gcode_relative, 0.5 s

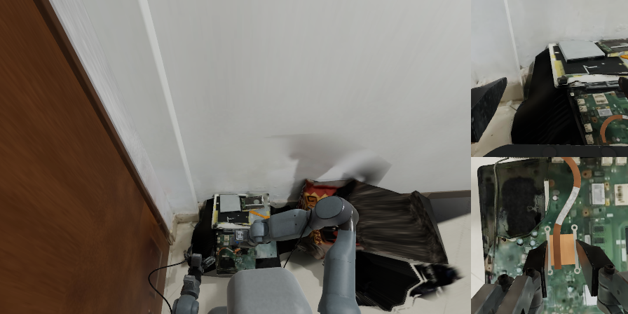R 420 33 275, 10 34 -94, 99 -6 8, 28. L 423 200 381, 95 -18 -26, -19 -98 0, 101. Camera -49 60 1542, 66 -4 -75, -7 -100 -1

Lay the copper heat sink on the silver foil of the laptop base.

T1 G91 G1 X9.4 Y-67.1 Z-2.0 A1.7 B-0.1 C4.5 S0.0
T2 G91 G1 X0.0 Y0.0 Z0.0 A0.0 B0.0 C0.0 S100.8
